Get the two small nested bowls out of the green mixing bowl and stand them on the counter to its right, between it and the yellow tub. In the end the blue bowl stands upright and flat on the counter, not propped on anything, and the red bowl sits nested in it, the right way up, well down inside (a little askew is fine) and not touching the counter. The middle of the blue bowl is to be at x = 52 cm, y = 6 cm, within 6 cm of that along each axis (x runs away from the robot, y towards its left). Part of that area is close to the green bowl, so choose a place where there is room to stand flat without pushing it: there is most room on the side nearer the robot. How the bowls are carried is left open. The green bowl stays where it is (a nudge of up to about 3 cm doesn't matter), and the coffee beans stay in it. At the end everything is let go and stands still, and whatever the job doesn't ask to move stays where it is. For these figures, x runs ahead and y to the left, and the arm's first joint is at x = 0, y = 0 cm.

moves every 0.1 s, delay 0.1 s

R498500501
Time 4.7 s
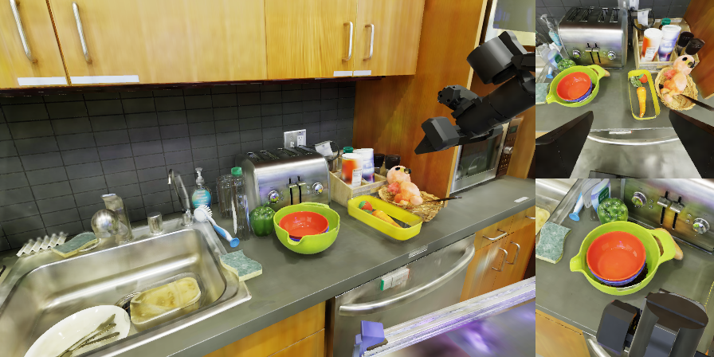C519 R590541396469566569590497543086

R494501505498500500500
R487502511496500500500
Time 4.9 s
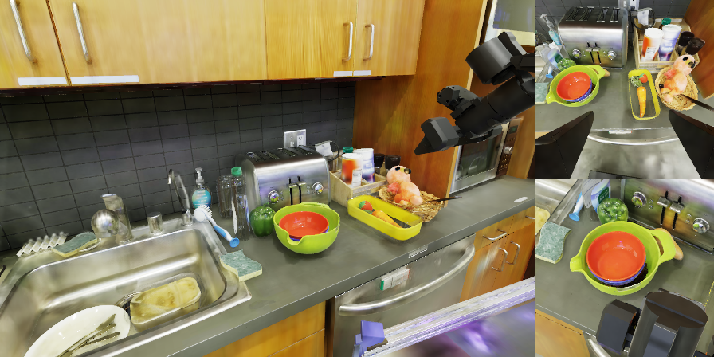C519 R589541396469566568590497543086

R480504516494501499500
R474507520492501499500
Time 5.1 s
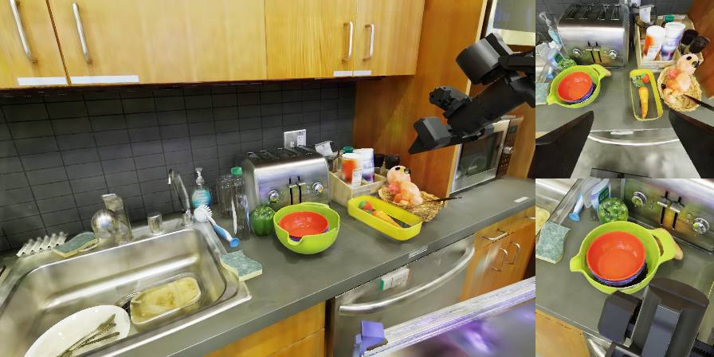C519 R586542399470569566590498543086

R468511523491501499500
R463516524491501498500
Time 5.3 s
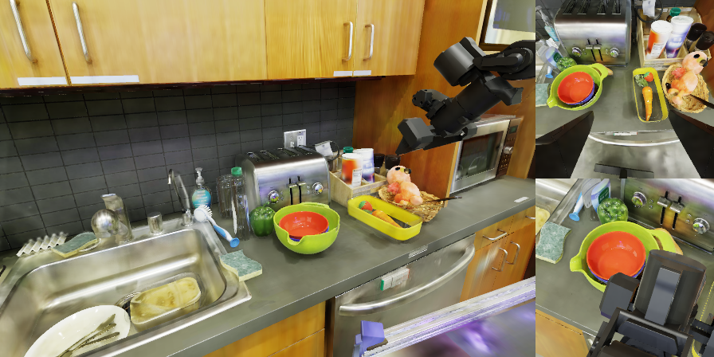C519 R581544403471573562590500543086

R459522524490502497500
R456528523489502497500
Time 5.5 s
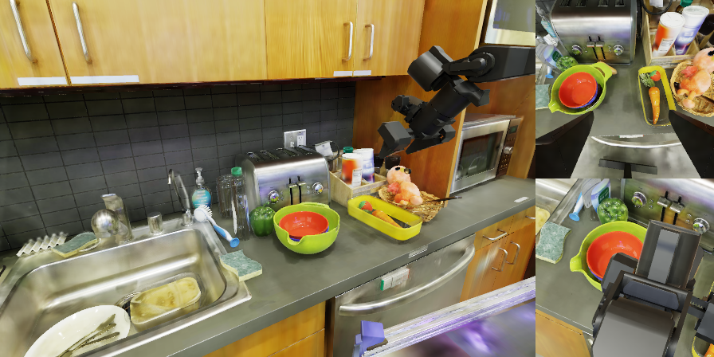C519 R573548408473577557591501542086

R454533520490502496500
R454538517490502496500
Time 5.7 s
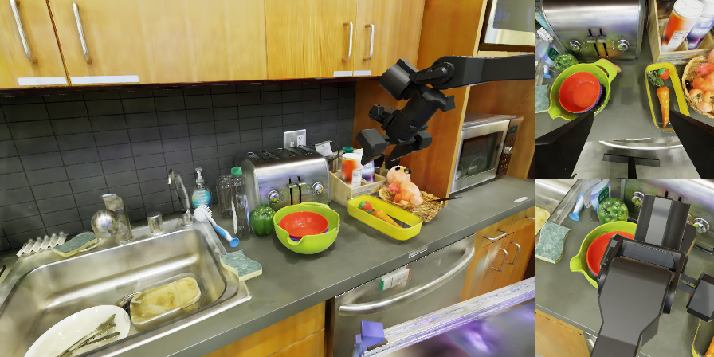C519 R565554412475582552591502540086

R456541513491502495500
R459542509492502495500
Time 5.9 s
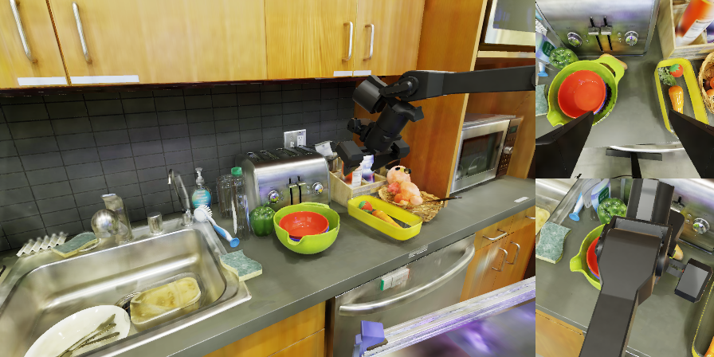C519 R555562415479586547592501539086

R463541505493501495500
R468538501494501496500
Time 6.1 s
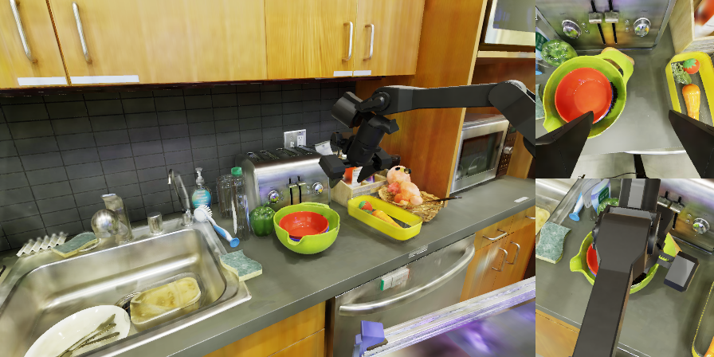C519 R548571416483589542592500538086

R476533500496502497500
R482525499497501497500
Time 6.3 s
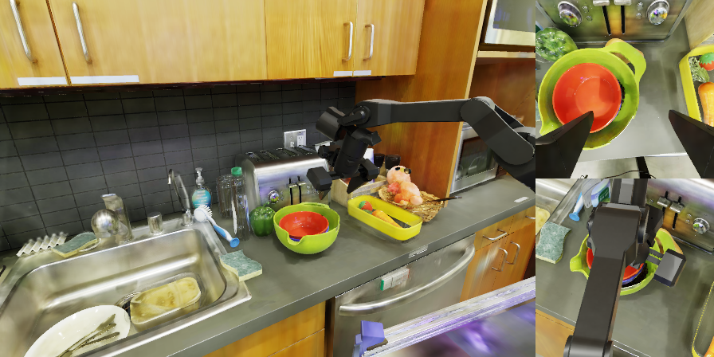C519 R542579416486591539593499538086

R489515499
R496505499
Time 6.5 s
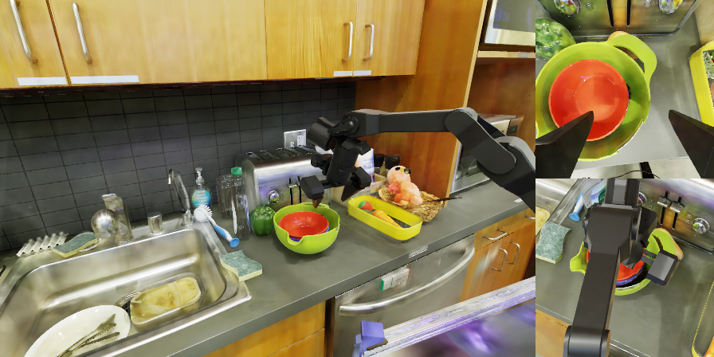C519 R539583416488592537593498537086

hold
hold
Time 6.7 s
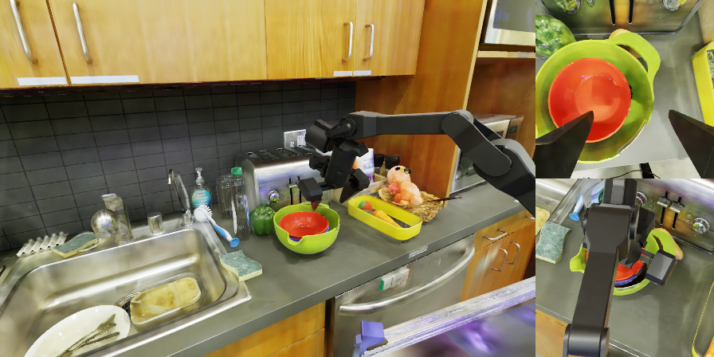C519 R538584416488592537593497537086

hold
hold
R499502501500500500460
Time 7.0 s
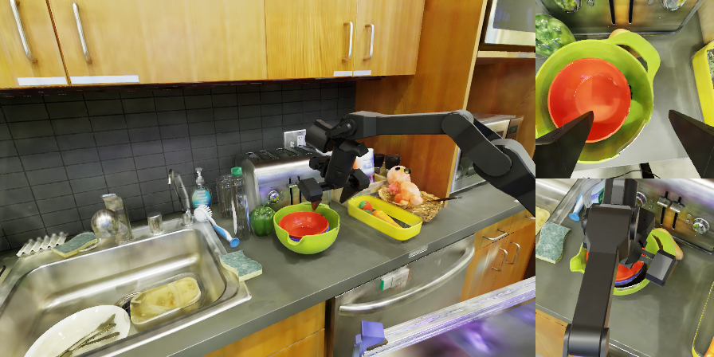C519 R538584416488592537593497537086

R499505501500500500460
R498508502500500500460
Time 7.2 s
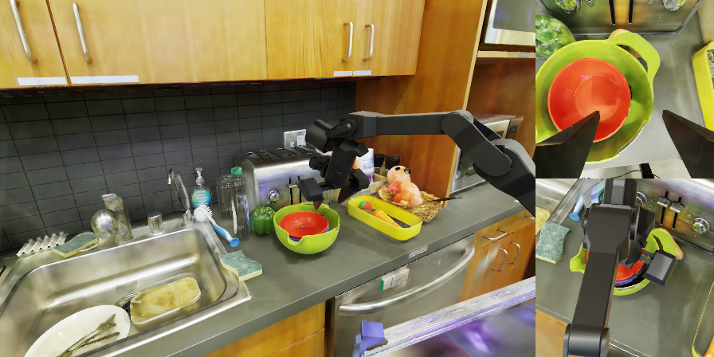C519 R538585416488592537593497537061

R498509503500500500470
R498512503500500500492
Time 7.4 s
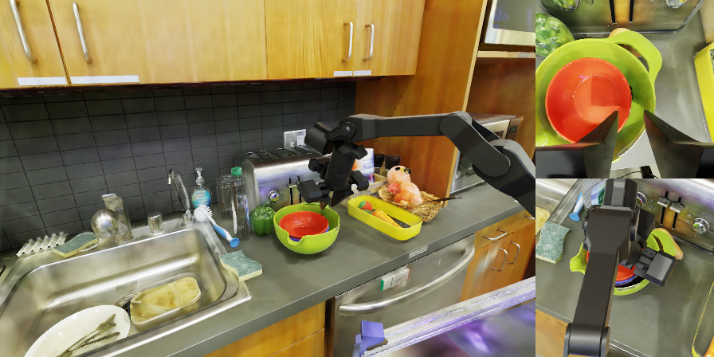C519 R538586417488592537593497537026

R498514503
R499509502
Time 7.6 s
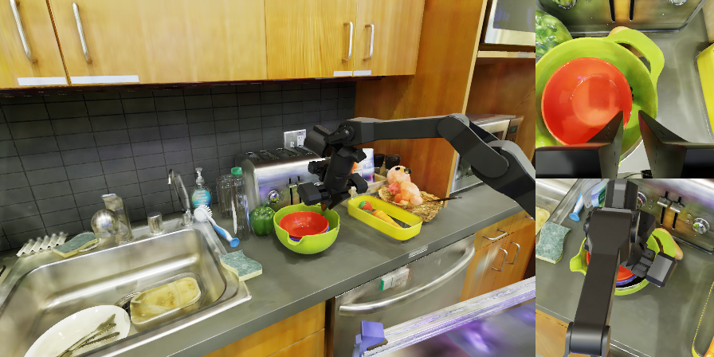C519 R538588417488592537593498537018

R499508502
R498509502
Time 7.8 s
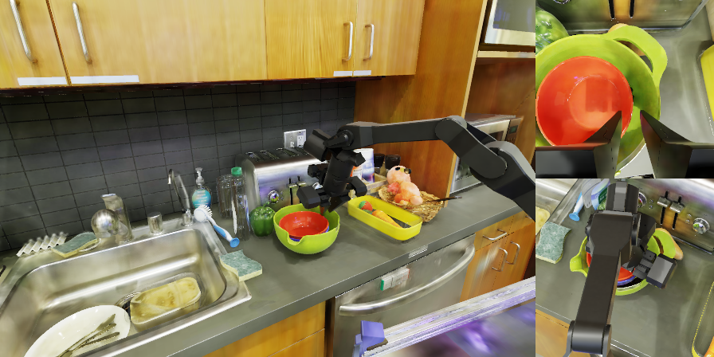C519 R537590418488592537593497537020

R498510502
R499509503
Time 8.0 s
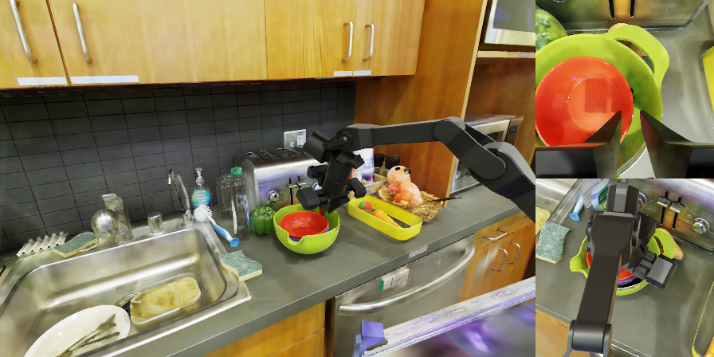C519 R537592418488592537593498537020

R499508503
R498508502
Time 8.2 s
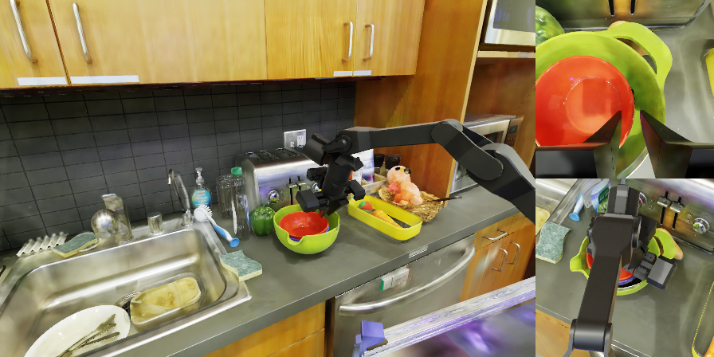C519 R537593419488592537593497537020

R498507502
R498506502
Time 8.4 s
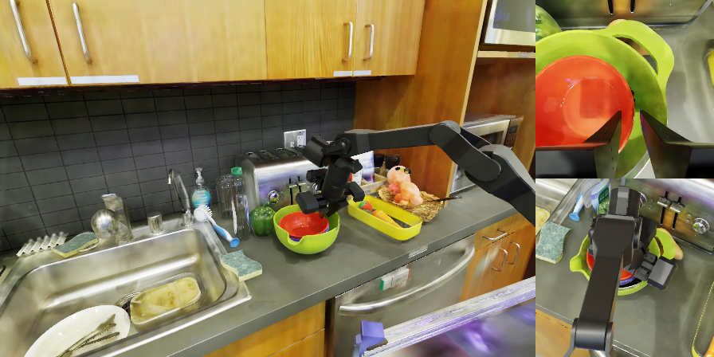C519 R537595419488592537593497537020

R498505502
R499505502
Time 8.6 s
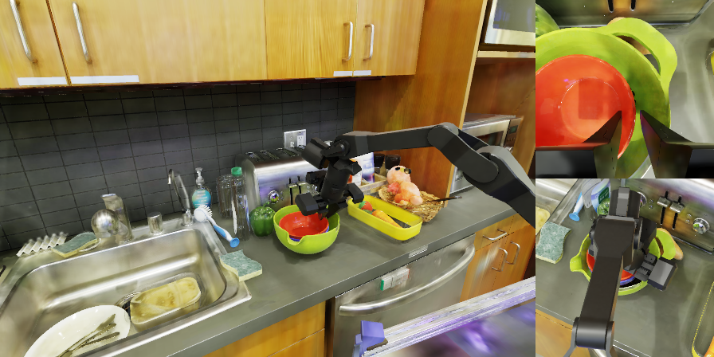C519 R536596420488592537593497537020

R498505501
R498504502
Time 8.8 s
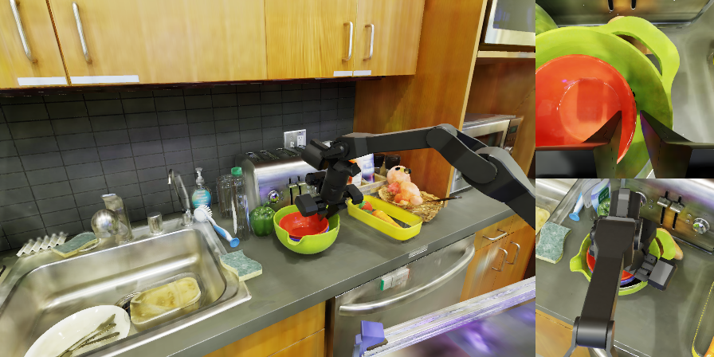C519 R536597420488592537593497537020

R498504502
R499504502
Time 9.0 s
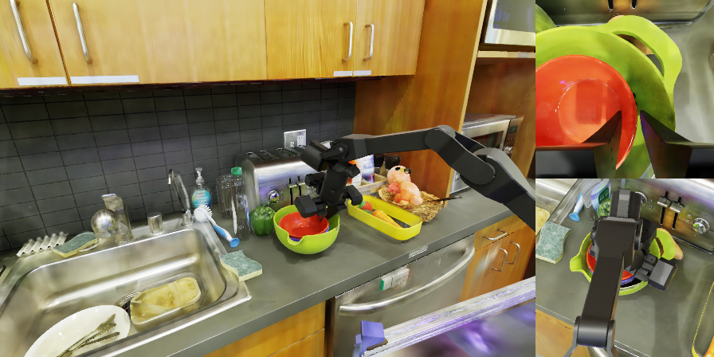C519 R536598420488592537593497537020

R499504501
R498505501
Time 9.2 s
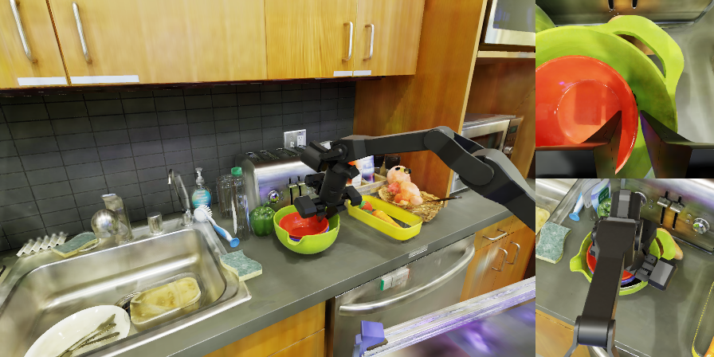C519 R536598421488592537593497537020

R498505501
R498504502
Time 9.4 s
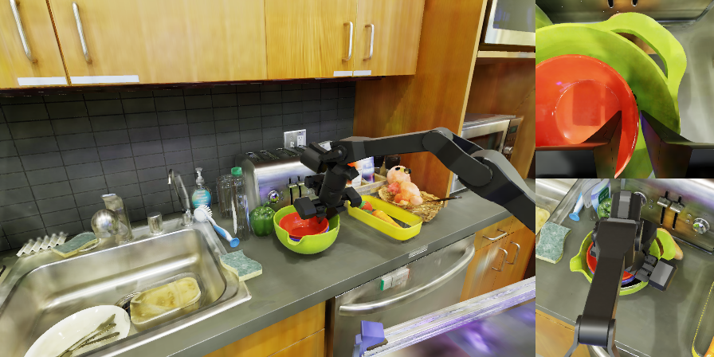C519 R536599421488592537593497537020

R498504501
R498503501
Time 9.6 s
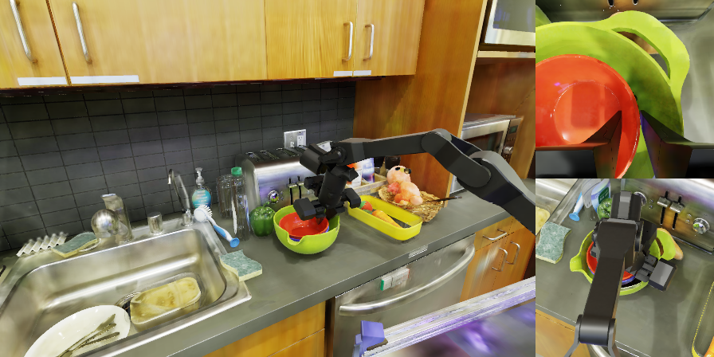C519 R535600421488592537593497537020

R499502501
hold
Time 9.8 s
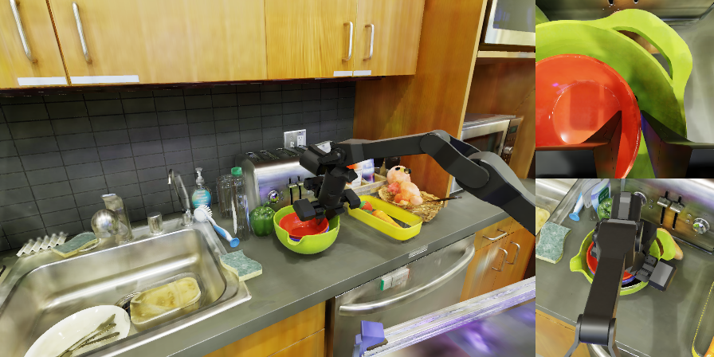C519 R535601421488592537593497537020

hold
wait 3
R500501500498501506487
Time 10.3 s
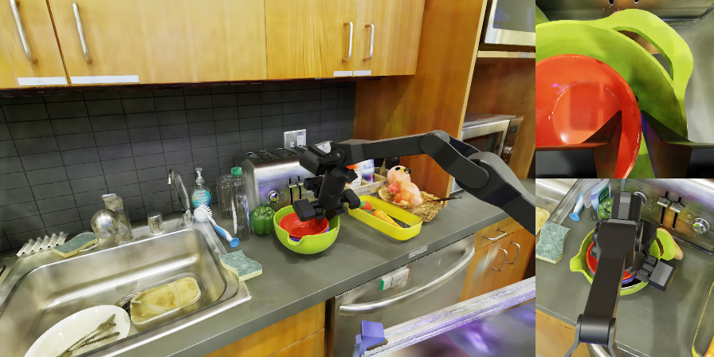C519 R535601421488592537593497537020

R499501500495501511487
R499502500496500508490
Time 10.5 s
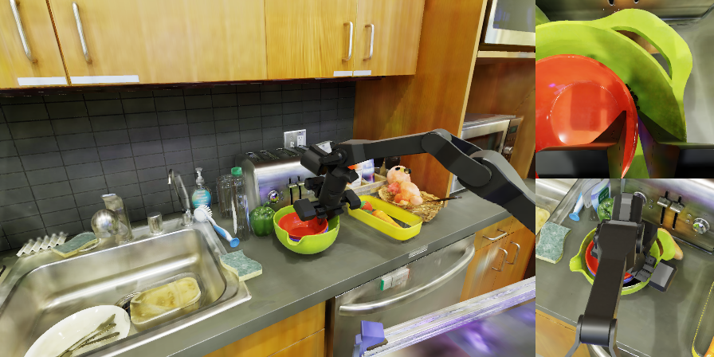C519 R535601421484592536593502536009

R500501500499500503491
R500500499500500500492
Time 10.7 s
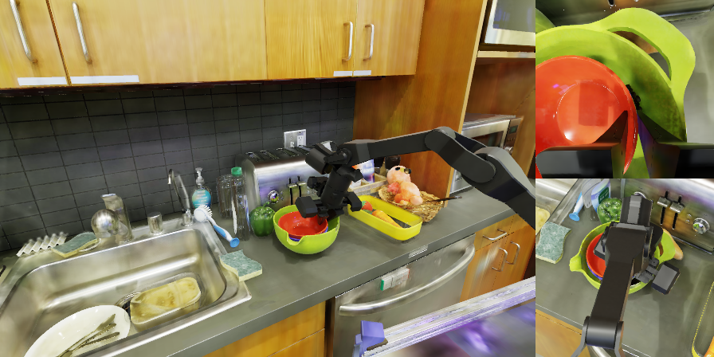C519 R535601421479592533593508536007

R500500499500500500493
R500500500500500500493
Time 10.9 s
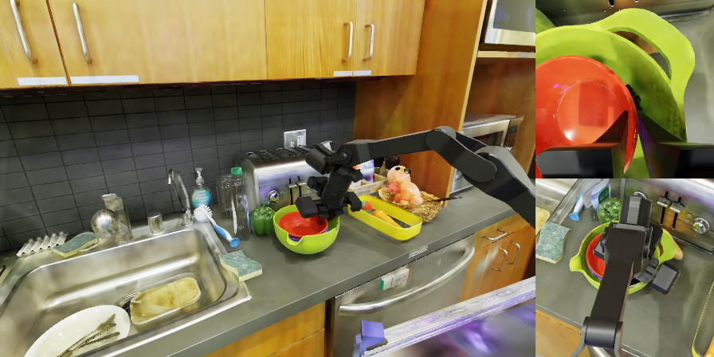C519 R535601421479592534593508536007

R500497499
R500493499500501501493
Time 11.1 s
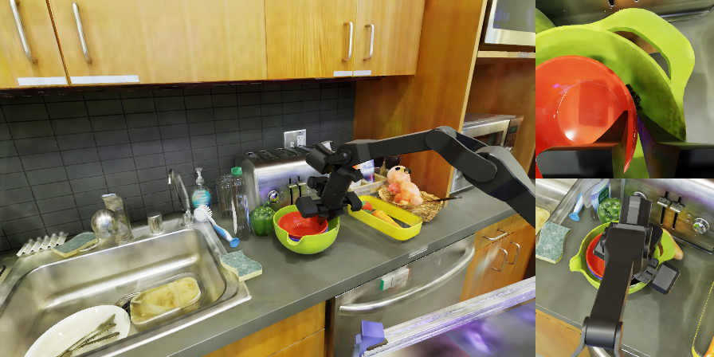C519 R535601421479592534593508536007

R500488500500502502493
R501486499500503503493
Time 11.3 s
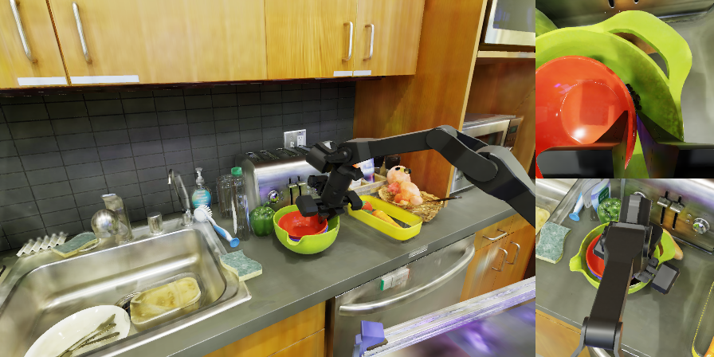C519 R535600421479592533593508536007

R503485499500503503494
R504486499500503503494
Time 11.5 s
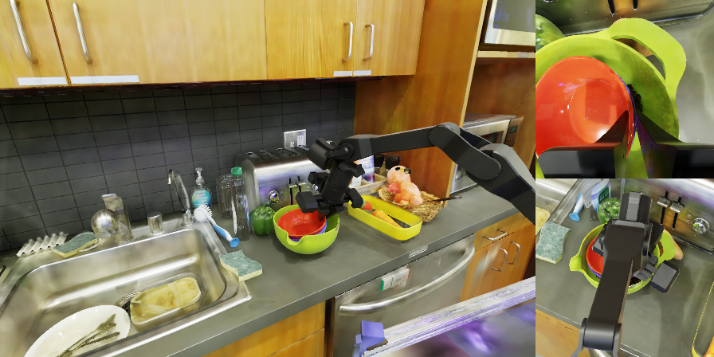C519 R535597421478591534594510533005

R504486499500503503495
R505486499500503503495
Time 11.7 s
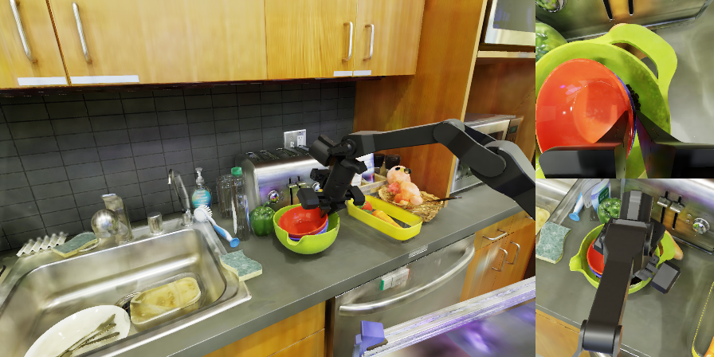C519 R536595421477591534594512531005

R506486499500503504495
R506486499500503504495
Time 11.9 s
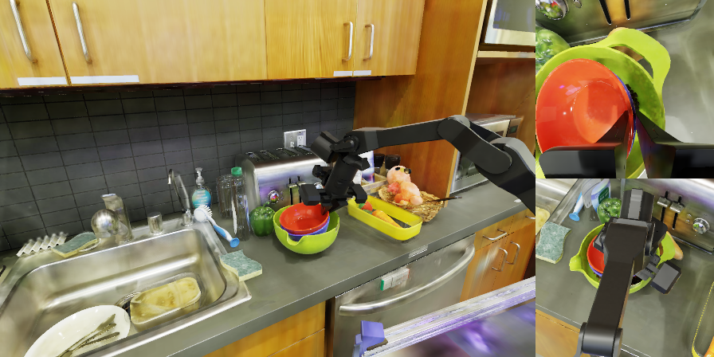C519 R537593420476591535595514529005

R507486498499503503495
R507486498500503503495
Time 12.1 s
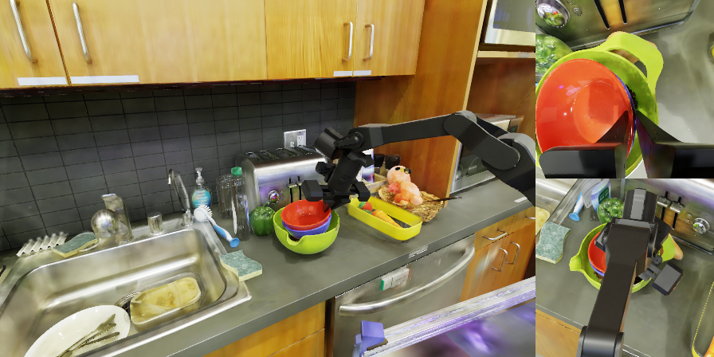C519 R538590420475590535595516527005

R507486498500503504495
R507487498500503504495
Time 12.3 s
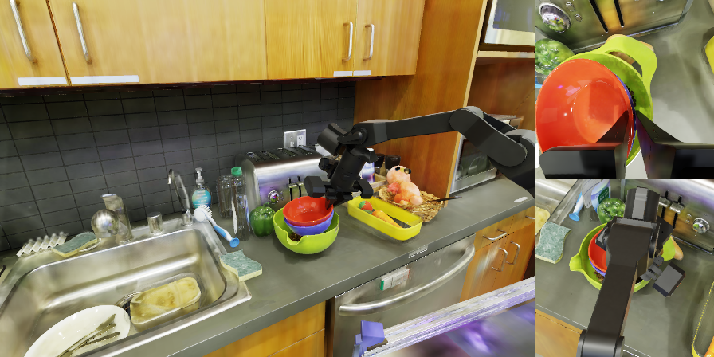C519 R539588419474590535595518525005

R508488498500504504495
R509488498500504504495
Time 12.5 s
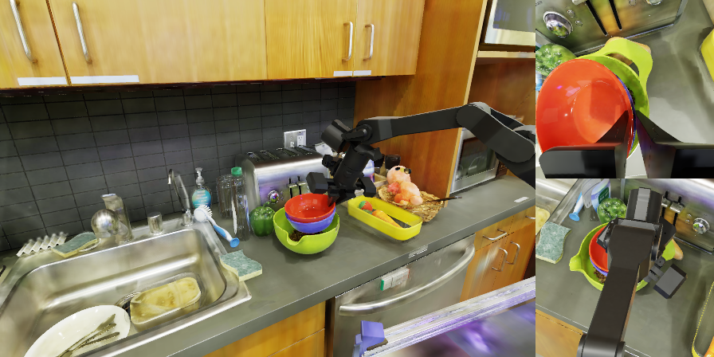C519 R541585419472589536595520523005

R508488498500503503495
R508487498500503503495
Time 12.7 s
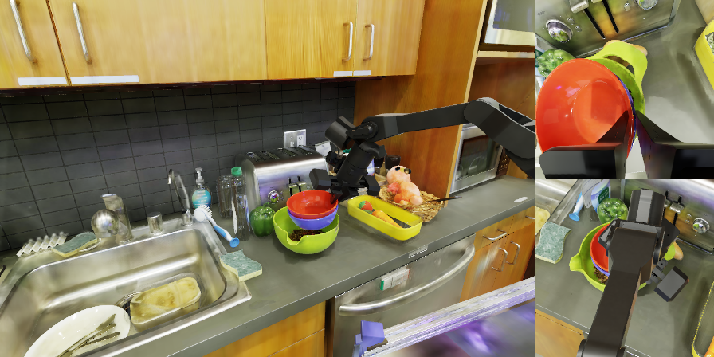C519 R542583419471589537595522520005

R508487498500502502495
R508487497
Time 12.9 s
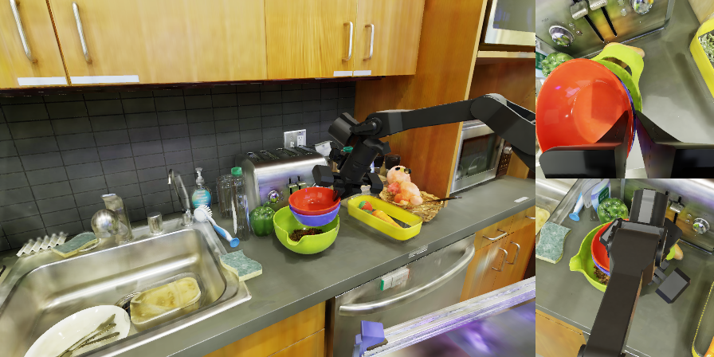C519 R544581418471588537595524519005

R504491499
R501496499
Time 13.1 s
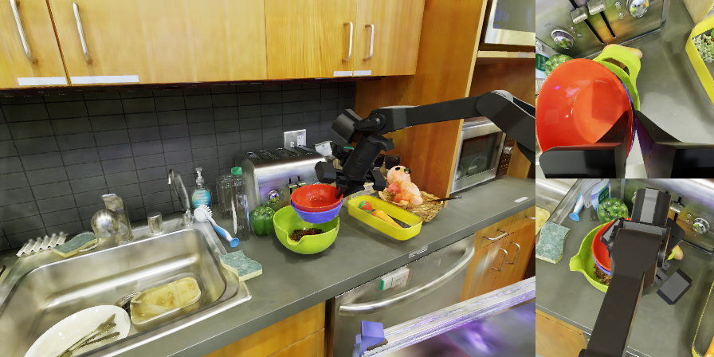C519 R545579418471588537595524518005

hold
hold
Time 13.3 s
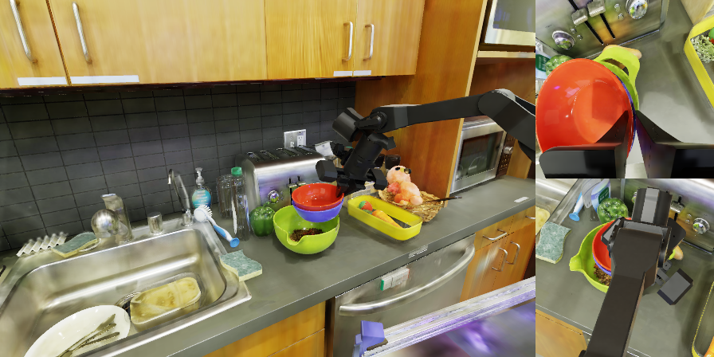C519 R545579418471588537595524518005

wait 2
R504499501500502501495
R516500501499506502495
R532501500498511503495
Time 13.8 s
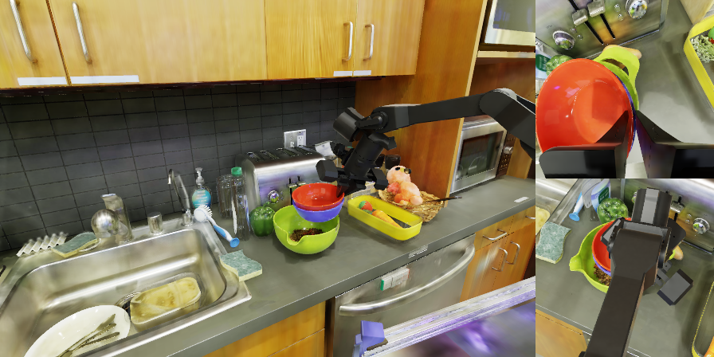C519 R546579417471588537595525517005

R544503497497515504495
R552505494497518505495
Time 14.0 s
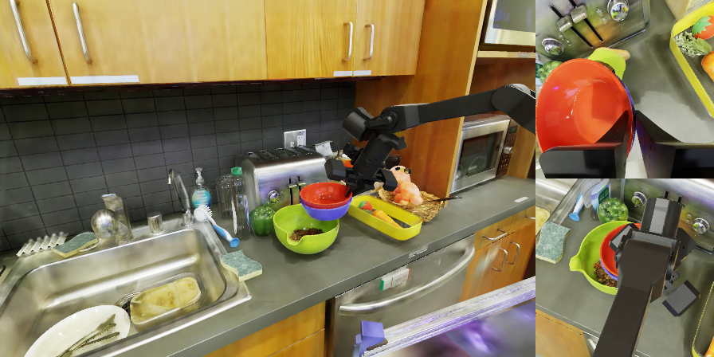C519 R554579417472588539596527508005

R555509489497520505495
R554510486497520505495
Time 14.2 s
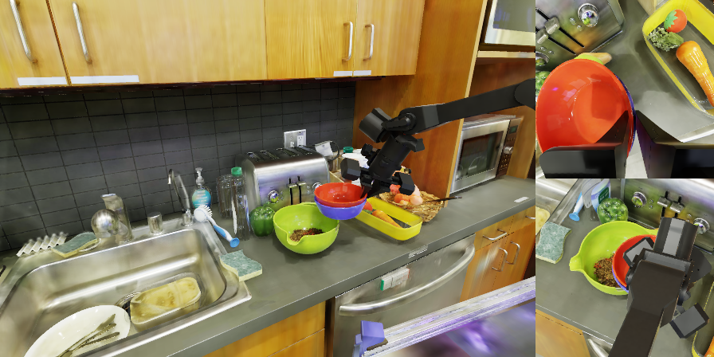C519 R564580415474588540595530495005

R547511484497517505495
R537509486498513504495
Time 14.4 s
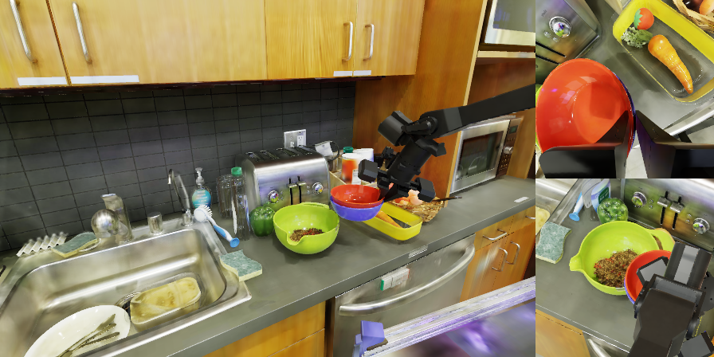C519 R575582412477588542592533481005

R523507490499508502495
R508502496500504501495
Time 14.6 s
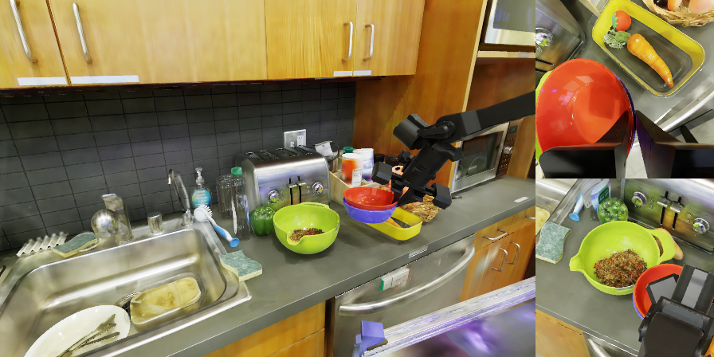C519 R581583409478588543590535473005

hold
hold
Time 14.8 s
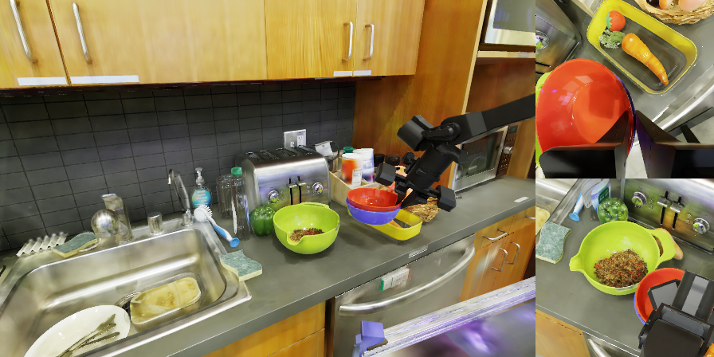C519 R582584408479588543589536471005

hold
hold
